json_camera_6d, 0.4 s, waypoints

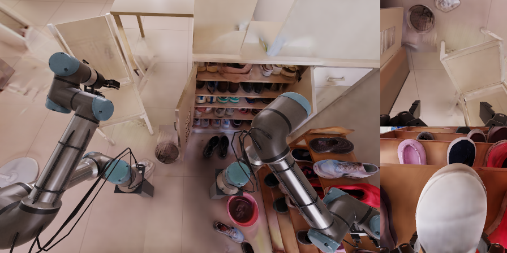R 757 425 712, 55 39 74, -3 -88 48, 79. L -412 -201 836, -1 0 100, -100 -5 -1, 88. Camera 860, 2 -48 -87
{"right": {"position": [0.757, 0.425, 0.712], "rotation": [-0.832, 0.288, 0.474, -0.029, -0.876, 0.481], "gripper": 0.079}, "left": {"position": [-0.412, -0.201, 0.836], "rotation": [-0.055, 0.999, -0.003, -0.998, -0.055, -0.009], "gripper": 0.088}}

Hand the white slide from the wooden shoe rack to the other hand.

{"right": {"position": [0.755, 0.419, 0.699], "rotation": [-0.831, 0.290, 0.475, -0.029, -0.875, 0.483], "gripper": 0.039}, "left": {"position": [-0.412, -0.201, 0.836], "rotation": [-0.055, 0.999, -0.003, -0.998, -0.055, -0.009], "gripper": 0.088}}
